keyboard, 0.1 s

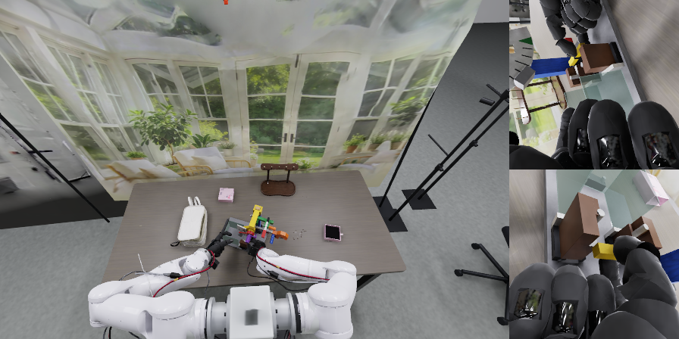R -32 1204 521, -53 2 85, -6 -100 -2, 7, tips -9 -142 202, -1 -148 191, -10 -118 108, 4 -116 106, 15 -113 97. L -129 1127 466, 97 3 22, -18 70 70, 73, tips -46 115 200, -27 198 196, -8 128 111, 4 125 96, 20 119 86. Camera 1268, -1 76 65, 100 1 0

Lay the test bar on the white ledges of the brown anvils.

R> x7 L> z2
